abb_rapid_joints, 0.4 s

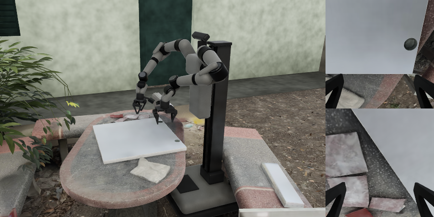R joints -56 72 -82 -107 -41 -17 -44, 344 -259 82, 9 4 -99, 54 84 8, 89. L joints -54 72 -75 -142 -7 58 -58, 301 176 163, -1 -1 -100, -100 1 1, 90. Camera 854 1707 839, -31 -89 -34, -94 33 0
T_ROB_R: MoveAbsJ [-56.4,72.2,-81.7,-107.2,-41.0,-17.1,-44.3], vmax, fine, tool0;
T_ROB_R: g_MoveTo 88.9;
T_ROB_L: MoveAbsJ [-53.9,72.1,-74.6,-141.6,-7.2,58.0,-58.3], vmax, fine, tool0;
T_ROB_L: g_MoveTo 89.5;

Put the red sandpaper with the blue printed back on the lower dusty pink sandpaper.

T_ROB_R: MoveAbsJ [-56.9,71.5,-83.1,-101.8,-46.1,-28.0,-42.6], vmax, fine, tool0;
T_ROB_R: g_MoveTo 88.8;
T_ROB_L: MoveAbsJ [-53.8,71.7,-74.9,-141.7,-7.3,58.5,-58.1], vmax, fine, tool0;
